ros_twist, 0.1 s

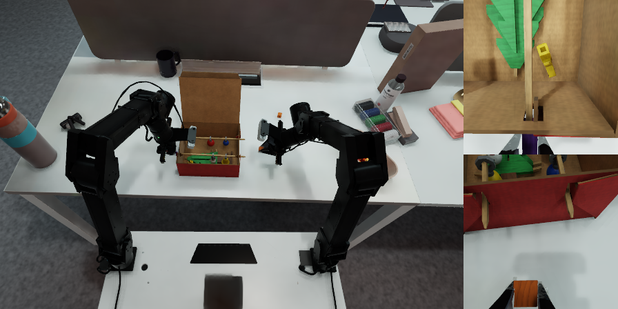R 357 -128 69, 10 69 -72, 99 -14 1, 15. L 334 179 78, 0 -17 -99, -100 2 -1, 11. Camera -182 -1 871, 54 -2 -84, 0 -100 3

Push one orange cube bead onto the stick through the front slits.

right_twist: {linear: {x: -0.030, y: 0.030, z: 0.001}, angular: {x: 0.03, y: -0.03, z: 0.17}}
right_gripper: {position: 0.000}
left_twist: {linear: {x: 0.000, y: 0.000, z: 0.000}, angular: {x: 0.00, y: 0.00, z: 0.00}}
left_gripper: {position: 0.000}
